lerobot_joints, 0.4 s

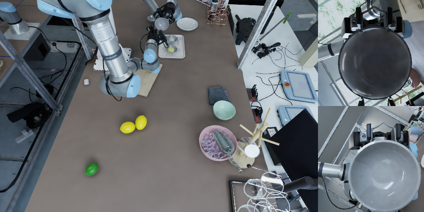R joints 20 -52 69 28 102 72, 316 81 236, 2 100 0, 51 -1 -86, 36. L joints -38 -122 -72 -218 -115 -266, 420 88 298, -1 -100 -1, 52 0 -86, 36. Camera 413 -1129 1003, -3 57 -82, 100 6 1
{"right_j1.pos": 19.7, "right_j2.pos": -51.5, "right_j3.pos": 68.9, "right_j4.pos": 27.9, "right_j5.pos": 102.0, "right_j6.pos": 72.0, "right_grip.pos": 41, "left_j1.pos": -38.2, "left_j2.pos": -122.2, "left_j3.pos": -72.4, "left_j4.pos": -218.4, "left_j5.pos": -115.0, "left_j6.pos": -266.1, "left_grip.pos": 41}

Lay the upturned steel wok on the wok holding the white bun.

{"right_j1.pos": 19.7, "right_j2.pos": -51.5, "right_j3.pos": 68.9, "right_j4.pos": 27.9, "right_j5.pos": 102.0, "right_j6.pos": 72.0, "right_grip.pos": 60, "left_j1.pos": -38.2, "left_j2.pos": -122.2, "left_j3.pos": -72.4, "left_j4.pos": -218.4, "left_j5.pos": -115.0, "left_j6.pos": -266.1, "left_grip.pos": 23}
